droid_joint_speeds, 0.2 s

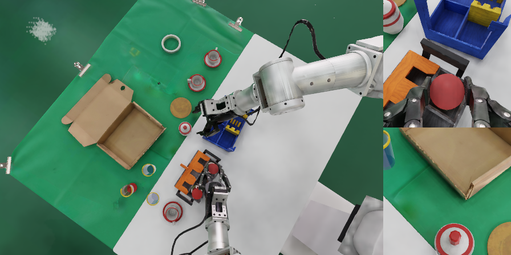R joints 53 29 -148 87 45 -56 90, 455 -43 131, 36 35 -87, 70 -72 0, 79. L joints -24 -51 145 -95 -69 23 -48, 301 71 83, 32 -57 -76, -87 -49 0, 41. Camera 402 84 886, 8 -13 -99, -83 -55 0

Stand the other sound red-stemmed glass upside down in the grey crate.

[0.00, 0.00, 0.00, 0.00, 0.00, 0.00, 0.00, 0.34, 0.00, 0.00, 0.00, 0.00, 0.01, 0.00, -0.01, 0.54]
